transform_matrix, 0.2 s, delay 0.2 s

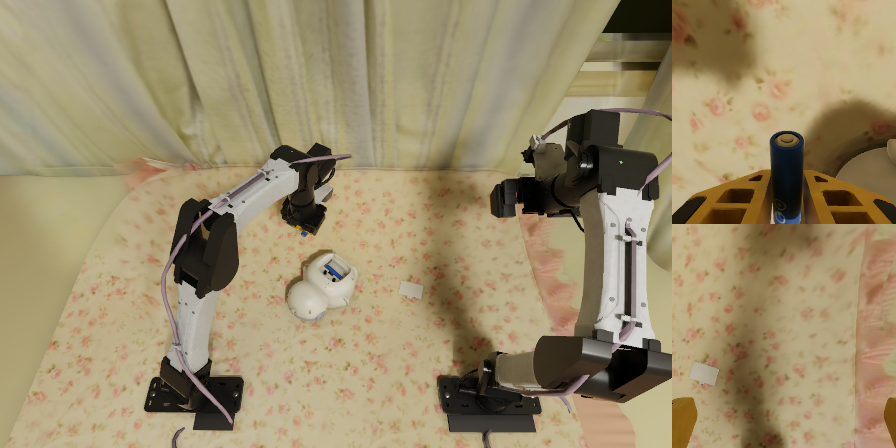R 279 -349 297, 47 2 -88, 3 -100 -1, 94. L 368 84 86, 7 -1 -100, -43 -90 -2, 13. Camera -169 -1 877, 57 1 -82, 1 -100 -1
right matrix: 0.883 0.035 0.469 0.279 0.028 -0.999 0.022 -0.349 0.469 -0.006 -0.883 0.297; gripper: 0.094
left matrix: 0.903 -0.425 0.066 0.368 -0.426 -0.905 -0.010 0.084 0.064 -0.019 -0.998 0.086; gripper: 0.013

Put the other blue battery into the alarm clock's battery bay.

right matrix: 0.882 0.035 0.470 0.279 0.028 -0.999 0.022 -0.349 0.470 -0.006 -0.883 0.298
left matrix: 0.990 -0.026 0.137 0.336 -0.025 -1.000 -0.009 0.061 0.137 0.005 -0.991 0.123; gripper: 0.005
